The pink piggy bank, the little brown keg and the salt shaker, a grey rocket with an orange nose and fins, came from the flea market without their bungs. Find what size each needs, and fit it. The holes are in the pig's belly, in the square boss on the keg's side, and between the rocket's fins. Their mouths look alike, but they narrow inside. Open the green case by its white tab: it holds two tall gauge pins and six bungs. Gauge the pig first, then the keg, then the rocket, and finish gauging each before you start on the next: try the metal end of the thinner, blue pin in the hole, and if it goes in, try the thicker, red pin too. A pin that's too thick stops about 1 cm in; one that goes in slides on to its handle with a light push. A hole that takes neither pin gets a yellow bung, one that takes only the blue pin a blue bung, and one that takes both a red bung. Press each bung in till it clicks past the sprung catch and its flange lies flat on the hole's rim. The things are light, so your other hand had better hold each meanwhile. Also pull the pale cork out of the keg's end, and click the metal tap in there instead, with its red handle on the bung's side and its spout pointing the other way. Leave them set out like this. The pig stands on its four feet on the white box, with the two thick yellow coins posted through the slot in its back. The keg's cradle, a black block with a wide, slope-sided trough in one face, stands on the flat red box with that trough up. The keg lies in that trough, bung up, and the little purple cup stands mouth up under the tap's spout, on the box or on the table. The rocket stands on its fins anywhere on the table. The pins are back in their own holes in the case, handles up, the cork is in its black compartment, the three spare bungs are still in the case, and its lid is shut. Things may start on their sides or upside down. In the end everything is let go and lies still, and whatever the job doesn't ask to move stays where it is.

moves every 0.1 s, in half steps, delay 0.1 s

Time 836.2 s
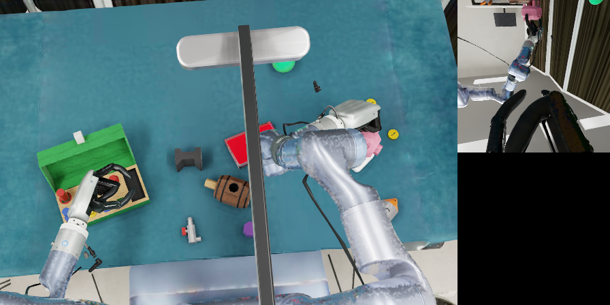C569 R575809374522597487557498582060e544716331 L449791340594482529471500596021e390728273

R500522500
R498516502
R498514500
R498510500
R498508500
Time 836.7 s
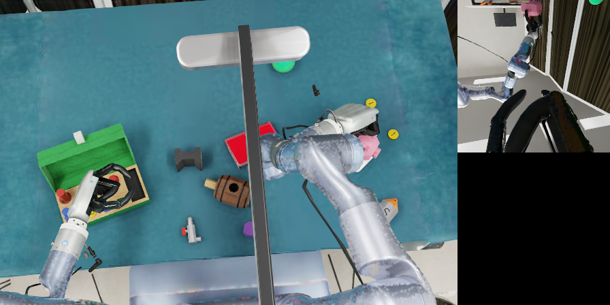C569 R575813374522597487557498582060e544720330 L449791340594482529471500596021e390728273

R498502502500498498524
R498500500498498498524
R498496500498498500518
R494494501500500500506
R492486503500500500505
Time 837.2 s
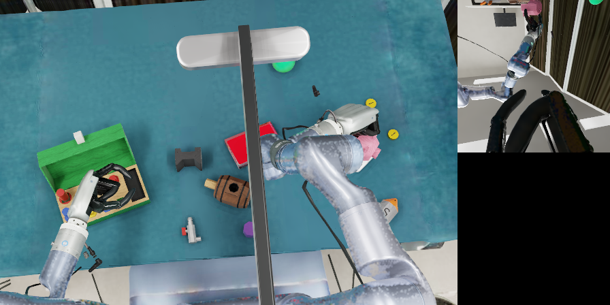C569 R576813374523596487557497582070e544720330 L449791340594482529471500596021e390728273

R490480501498498502505
R492474501498500502505
R492474503
R483468504496484500500
R477462504490468499500
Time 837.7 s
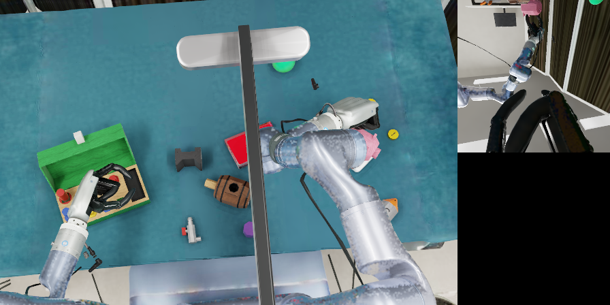C569 R574806375523596487555498583070e545715331 L449791340594482529471500596021e390728273

R471460511490462499500
R469464513490462499500
R458470514490462499500
R452470513490462499500
R442474514490462501500
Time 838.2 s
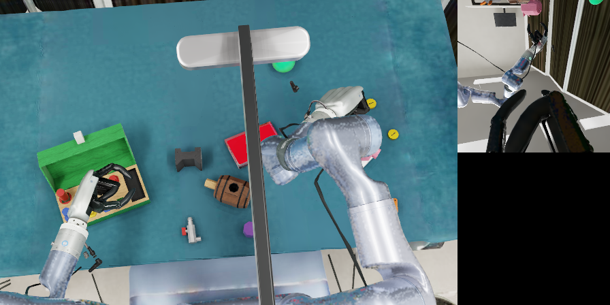C569 R566797378529595487526506596070e547701330 L449791340594482529471500596021e390728273

R436476513490462503500
R429480511489462505506
R427480510490464503506
R451488507494476503505
R449492503496478504505
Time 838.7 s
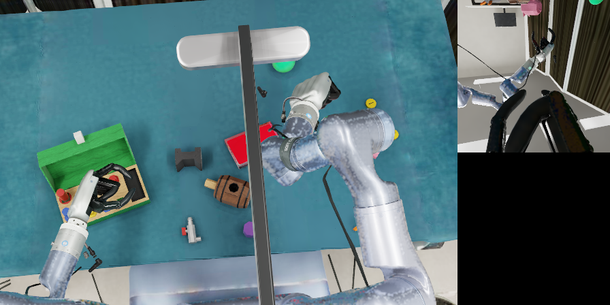C569 R551791381532594488495514599072e549692328 L449791340594482529471500596021e390728273

R438490502494472503505
R439490502494476503500
R444490500494476503500
R432492497493472505500
R434492497495474506500
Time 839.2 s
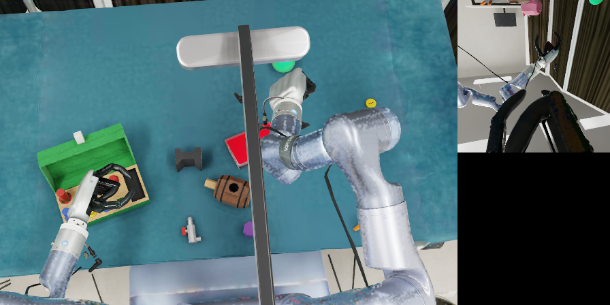C569 R538789381532594490474519595072e550688326 L449791340594482529471500596021e390728273

R436494493496476504500
R431494491496474504500
R431494491495474506500
R433496487495474506500
R429498483498472504500
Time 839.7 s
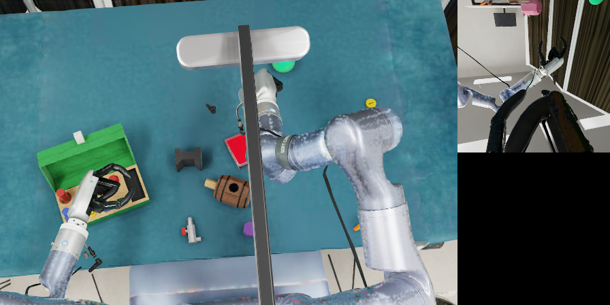C569 R522787380530595493453520586073e550685325 L449791340594482529471500596021e390728273

R431498483498474504500
R434502477498472504500
R430506475499470506500
R436508473497474506500
R441514470500474504500
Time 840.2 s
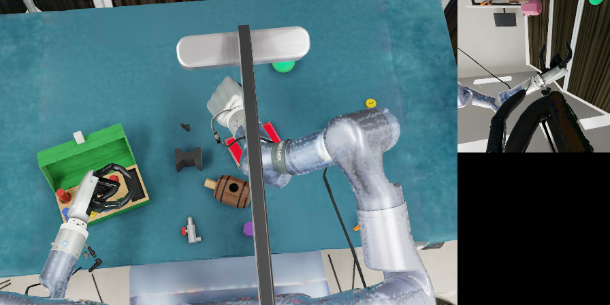C569 R506787375526596499434519572073e549686325 L449791340594482529471500596021e390728273

R437516467501472506500
R445518466500474504500
R449524467504474504500
R446532462505470507500
R456530463504474504500
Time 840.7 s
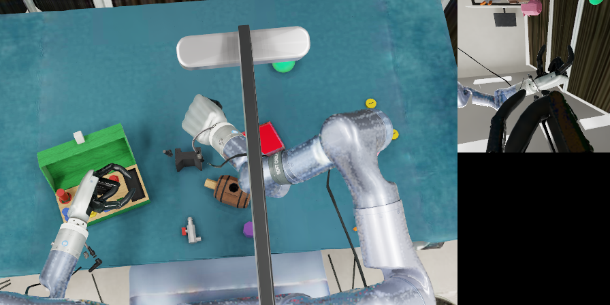C569 R492791368521597507418514556073e548692328 L449791340594482529471500596021e390728273

R461534468506476505500
R459544466510472505500
R469540469506478505500
R478540476508480503500
R480540482512478503500
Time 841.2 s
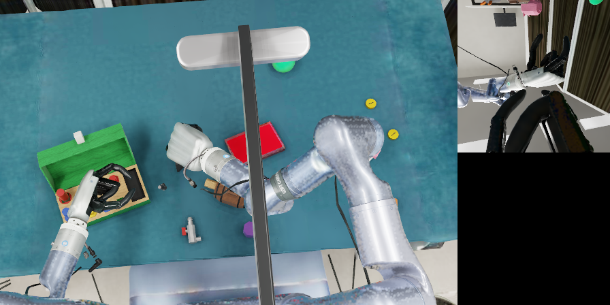C569 R482800361514597517408507537073e549705331 L449791340594482529471500596021e390728273

R482544476510480503500
R490528485506488503500
R493524489506490501500
R493522493508488501500
R493524491506488501500
